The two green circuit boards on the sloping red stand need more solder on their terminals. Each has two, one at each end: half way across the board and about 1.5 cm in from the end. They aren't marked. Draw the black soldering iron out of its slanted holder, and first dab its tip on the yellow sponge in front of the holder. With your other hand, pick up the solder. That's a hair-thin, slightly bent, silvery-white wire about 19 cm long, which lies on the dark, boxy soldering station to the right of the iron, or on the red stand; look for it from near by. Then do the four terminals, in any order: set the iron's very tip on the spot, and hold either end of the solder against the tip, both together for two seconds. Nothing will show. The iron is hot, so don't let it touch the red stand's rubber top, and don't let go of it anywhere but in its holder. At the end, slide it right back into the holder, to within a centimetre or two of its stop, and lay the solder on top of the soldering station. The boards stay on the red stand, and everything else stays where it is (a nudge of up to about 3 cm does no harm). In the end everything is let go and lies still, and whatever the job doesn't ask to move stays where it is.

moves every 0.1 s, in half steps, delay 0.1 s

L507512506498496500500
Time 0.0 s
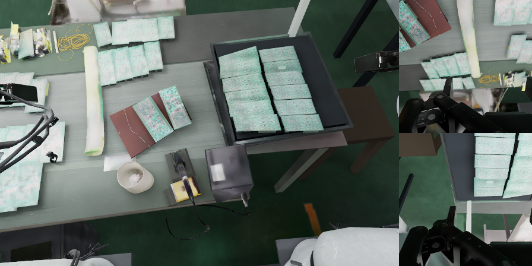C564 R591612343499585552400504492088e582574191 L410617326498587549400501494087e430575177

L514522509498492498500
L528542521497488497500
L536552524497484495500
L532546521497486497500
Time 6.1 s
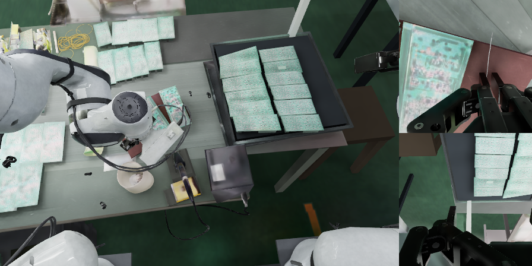C564 R591612343499585552400504492088e582574191 L452705347484595526438511422011e421554274

L500504502
L500506502
L502506502
L500506500
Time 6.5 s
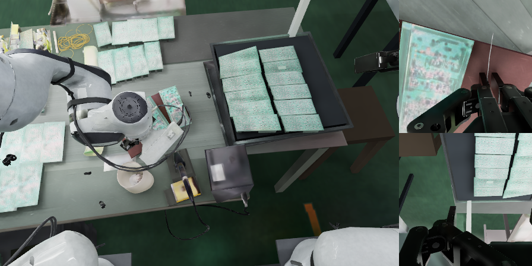C564 R591612343499585552400504492088e582574191 L452706347484595526438511422011e421555275

L500504500
hold
hold
hold
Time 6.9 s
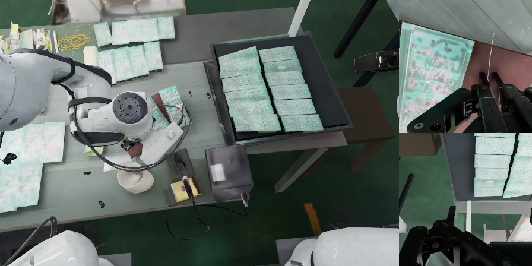C564 R591612343499585552400504492088e582574191 L452706347484595526438511423011e420555275

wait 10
L500504500500500500489
L500504500500500500489
L500504500500500500492
L498504498
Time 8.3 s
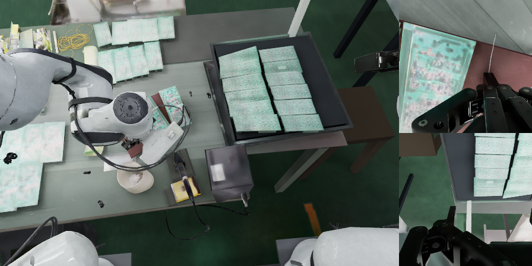C564 R591612343499585552400504492088e582574191 L452706347484595526438511423000e420555276

L498504498
L498504498
L498504498
L498504498
L498504498
L498504498
L498504498
L498504498
L498504498
L498504498
L498492498
L498482498
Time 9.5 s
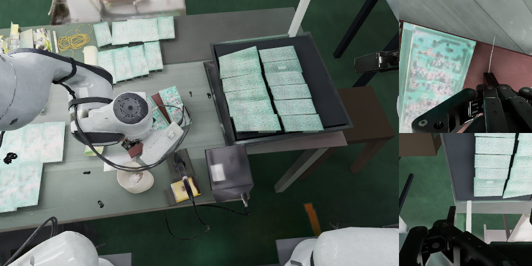C564 R591612343499585552400504492088e582574191 L452706347484595526438511423000e421555275

L498460498
L500446500
L500456498
L501472496
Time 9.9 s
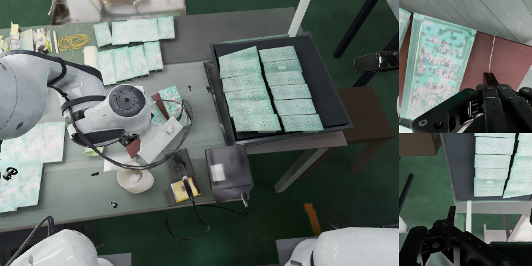C564 R591612343499585552400504492088e582574191 L452699348484595526438511422000e426551268

L503492497
L498496500
hold
hold
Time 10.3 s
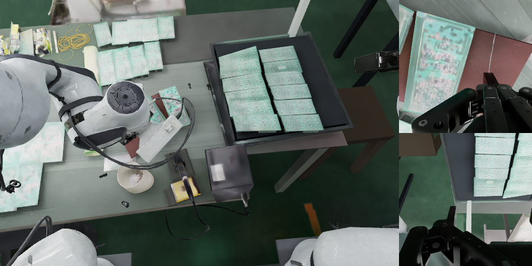C564 R591612343499585552400504492088e582575190 L452697347484595526438511422000e431550263

hold
R489506495 L504484501500498500499
R478514489498498500500 L504470501498494500499
R456524478497496497500 L508472502496484501499
R444530473495496497500 L514484501494474501499
R454526478 L515496505494478501499
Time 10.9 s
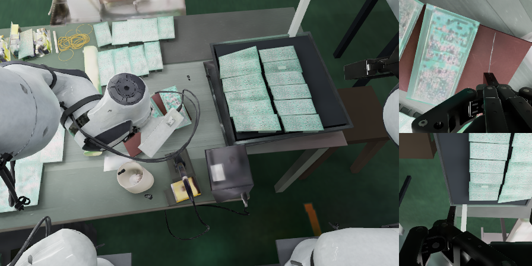C564 R583617339499587550401505489088e583577189 L453692347481596522447509416000e436549259

R456526478496498499500 L512496509494480499499
R450528475494496499500 L509498504494478501499
R437534472492496498500 L516496503492476500499
R463520484 L511494506496486501499
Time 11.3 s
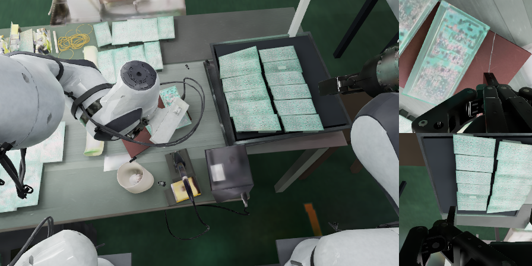C564 R575622335499589546401506487088e584580186 L455692349479597515459506409000e434549261

R465520482497498497500 L511496505496486499499
R456526478497496497500 L512498501496480499499
R437536470495496497500 L515496505492476500499
R463520482 L511496505494486501499
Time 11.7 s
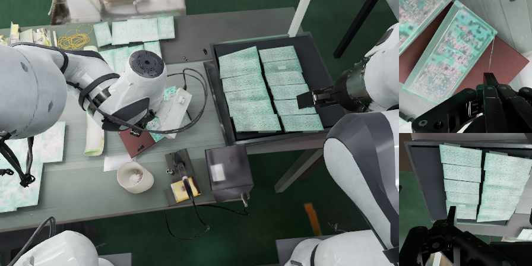C564 R565627331500590543402507484088e587581185 L457691349477597510472503404000e432550264

R465518482496498499500 L509498504496486501499
R456524478496496499500 L510498502496480499499
R437536470495494497500 L515494505492476500499
R461522483 L511496506494486499499
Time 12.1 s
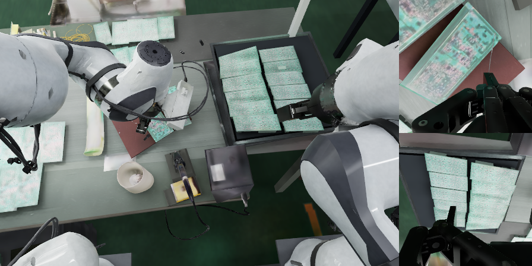C564 R556632327500591540402508481088e590582185 L459690350476597503485500401000e430551268

R464520486496498499500 L509498504496486501499
R455526482494498499500 L512498501496480501499
R437536472493496496500 L516494503492476500500
R459520483 L511496506494486499499
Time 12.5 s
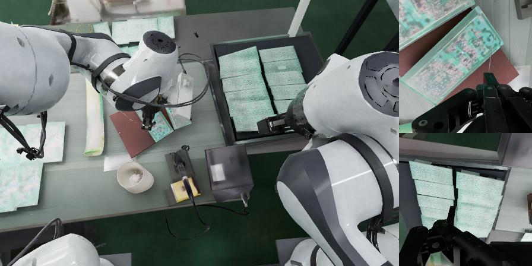C564 R547638322500593537403509478088e592580187 L461690351476597496499496400000e428553272

R462520486496498499500 L507498504496486499499
R455526482496496499500 L512498503496480501499
R437536472495496497500 L517494506494476501499
R461520483 L513496507494486501499
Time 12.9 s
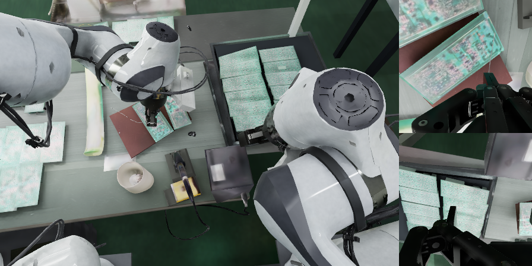C564 R538643318501594534404510475088e594577190 L463689352477597490512493401000e427555275

R462518486496498499500 L510498502494486499499
R453524481494496499500 L512496501494480499499
R437536472493496496500e480468526 L515494505494476501499
R460522485e481484512 L511496505496486501499
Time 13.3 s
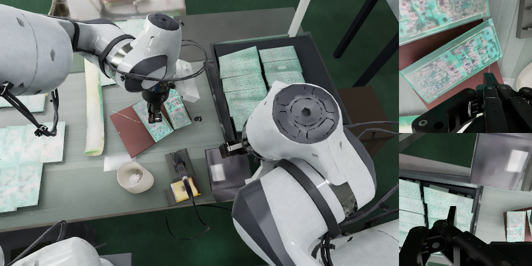C564 R529648313501595531404510472088e593572194 L465689353479596484526489404000e426557279

R464520486498498500500 L512498503496486499499
R455526480496496499500 L512496503494480499499
R437536470494494499500 L515494505492476500499
R460520485 L513496505494486501499
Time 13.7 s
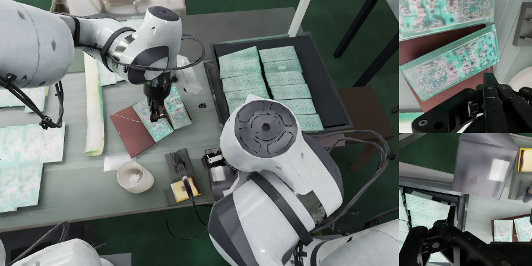C564 R519653309502596528405511470088e590568198 L466688353481596478538486409000e426558282

R462520488496498499500 L512496503496486499499e515504507
R453526480495498497500 L512496503496480499499e520502504
R437536472493496496500 L515494505494478501499
R462520488 L512494503496486501499
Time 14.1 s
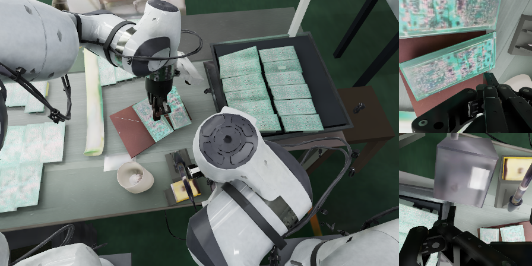C564 R508660304503597524406511466088e586562204 L469687354484595472552483416000e427560285

R467524491 L512502501496486499500
R458536485498498500500 L515506497494482499499
R445546480497498497500 L521508498494482499499e520508511
R462528494 L516504501496488499499e527504506
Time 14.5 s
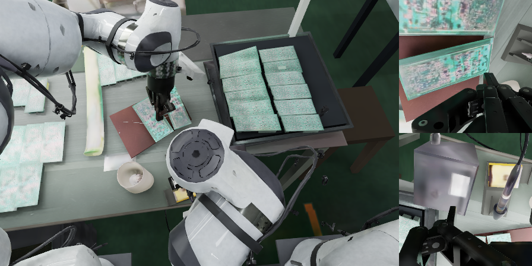C564 R500666300503598522407511465088e580558210 L471688354488594467562480424000e428561287

R476522499498500500500 L513502497
R480524496 L508504493
R479528495 L503508495
R484520500 L507508495
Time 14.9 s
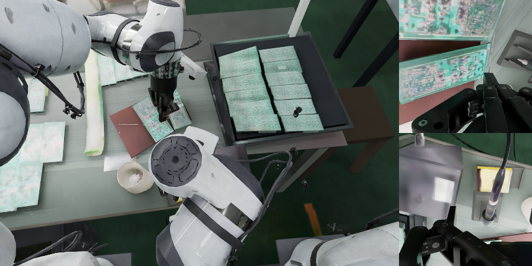C564 R496671299503598521407511465088e575555216 L473690354489593466563480425000e431562287

R486514499 L507504497e524498495
R488512499500498498500 L507504497e526496493
R492510500 L507502497
R493508503 L503498497
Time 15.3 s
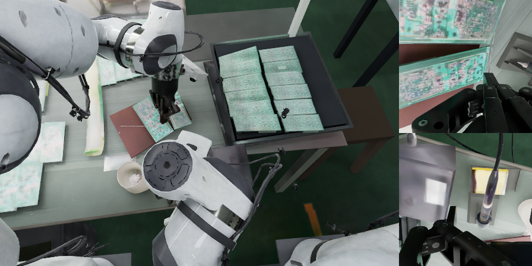C564 R494673299504598521407511464088e572554219 L474691353489593466563480425000e434562287

R494510501
R492514500
R491512502 L504498499e518498494
R495506503 Le518498494
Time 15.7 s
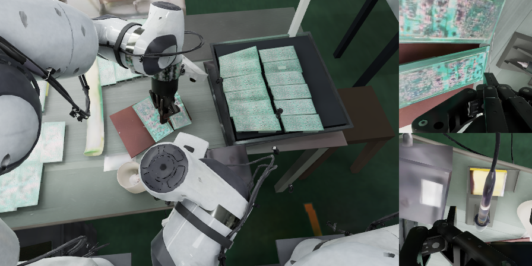C564 R493675299504598521408511464088e570553221 L473691353489593466563480425000e434561287

hold
hold
L495502503
hold
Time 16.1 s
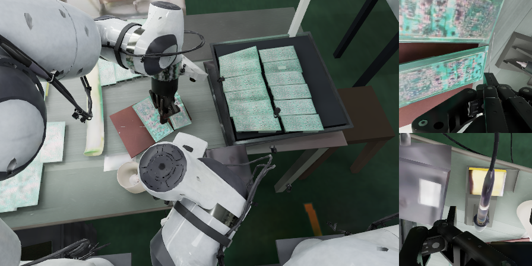C564 R492676299504598521407511464088e570553222 L473690353489593466563480425000e435561286

hold
hold
hold
hold
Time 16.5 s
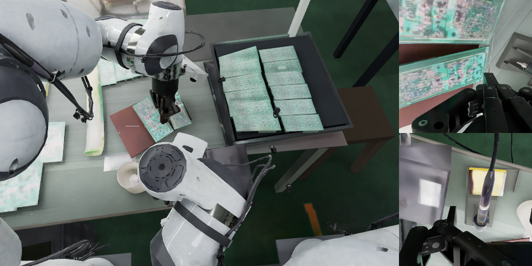C564 R492676299504598521407511464088e570553222 L474690353489594466563480425000e436561286

hold
hold
hold
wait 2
R500512502500500500460
